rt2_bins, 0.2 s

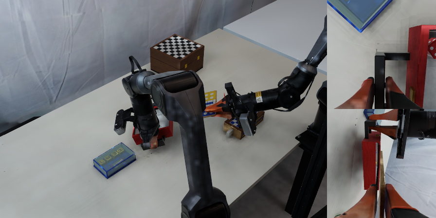R 233 -4 144, 73 58 -36, 27 25 93, 4. L 325 156 57, -14 -12 -98, 70 -72 -1, 10. Camera -301 715 870, 56 -54 -63, -70 -72 0

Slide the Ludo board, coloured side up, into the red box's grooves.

0 129 130 123 128 128 128 255 128 128 128 128 128 128 255
